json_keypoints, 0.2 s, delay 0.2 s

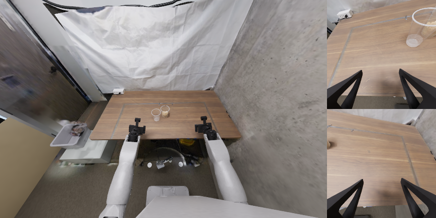R 598 -282 125, 79 -6 -61, 4 -99 14, 90. L 587 286 110, 77 9 -63, -1 -99 -16, 89. Base. Camera 158 61 846, 66 0 -75, 0 -100 1
{"right": {"points": [503.4, -275.4, 198.7, 595.8, -228.1, 117.3, 599.9, -336.6, 132.8]}, "left": {"points": [493.7, 274.3, 185.1, 586.0, 231.8, 101.2, 587.3, 339.4, 119.0]}, "base": [0.0, 0.0, 0.000]}

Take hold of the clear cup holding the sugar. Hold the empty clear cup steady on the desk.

{"right": {"points": [503.4, -275.5, 198.7, 595.8, -228.2, 117.4, 599.9, -336.4, 132.7]}, "left": {"points": [493.8, 274.4, 185.1, 586.0, 232.0, 101.1, 587.3, 339.5, 118.9]}, "base": [18.1, 5.9, 0.000]}
